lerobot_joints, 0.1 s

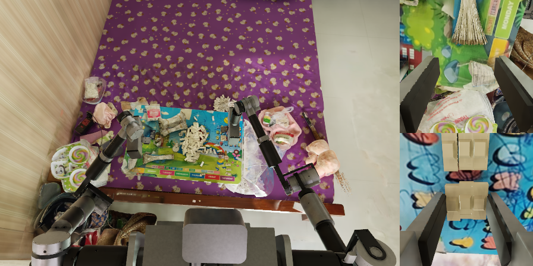R joints 147 -96 -117 -47 20 101 -65, 574 -124 23, 0 0 -100, 100 -2 0, 26. L joints -117 -82 128 -113 -28 127 34, 457 286 141, 0 -1 -100, -100 -9 0, 36. Camera 20 29 1293, 41 0 -91, 2 -100 1
{"right_j1.pos": 147.4, "right_j2.pos": -96.2, "right_j3.pos": -117.4, "right_j4.pos": -46.8, "right_j5.pos": 20.0, "right_j6.pos": 101.3, "right_j7.pos": -64.6, "right_grip.pos": 32, "left_j1.pos": -116.8, "left_j2.pos": -82.5, "left_j3.pos": 128.2, "left_j4.pos": -112.8, "left_j5.pos": -27.8, "left_j6.pos": 126.9, "left_j7.pos": 34.1, "left_grip.pos": 44}

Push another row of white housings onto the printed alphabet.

{"right_j1.pos": 147.5, "right_j2.pos": -96.5, "right_j3.pos": -117.7, "right_j4.pos": -45.7, "right_j5.pos": 19.8, "right_j6.pos": 100.8, "right_j7.pos": -64.9, "right_grip.pos": 27, "left_j1.pos": -116.8, "left_j2.pos": -82.5, "left_j3.pos": 128.2, "left_j4.pos": -112.8, "left_j5.pos": -27.8, "left_j6.pos": 126.9, "left_j7.pos": 34.1, "left_grip.pos": 44}
